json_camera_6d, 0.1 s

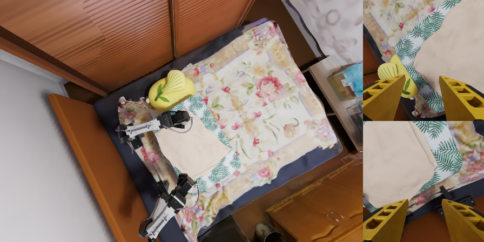R 20 400 1023, 19 1 98, -2 100 0, 60. L 17 -12 1057, 41 -5 91, -7 99 9, 60. Camera 1542, 0 -7 -100
{"right": {"position": [0.020, 0.400, 1.023], "rotation": [0.981, 0.021, -0.193, -0.022, 1.000, -0.005], "gripper": 0.060}, "left": {"position": [0.017, -0.012, 1.057], "rotation": [0.909, 0.097, -0.406, -0.067, 0.994, 0.087], "gripper": 0.060}}

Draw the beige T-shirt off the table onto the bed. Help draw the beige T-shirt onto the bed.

{"right": {"position": [0.011, 0.391, 1.038], "rotation": [0.972, 0.161, -0.169, -0.162, 0.987, 0.009], "gripper": 0.052}, "left": {"position": [0.046, -0.004, 1.068], "rotation": [0.893, 0.197, -0.404, -0.161, 0.979, 0.121], "gripper": 0.052}}
